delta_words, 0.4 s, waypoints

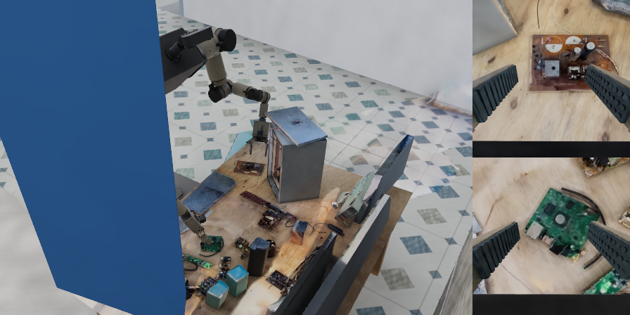R -126 1264 1259, 42 88 20, 44 -1 -90, 75. L 115 1237 1827, -12 85 -50, -97 1 24, 75. Camera 1304, 0 56 83, 100 0 0

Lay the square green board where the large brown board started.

R right 4 down 25 away 3 tipaway 0 open 1 L right 0 open 1
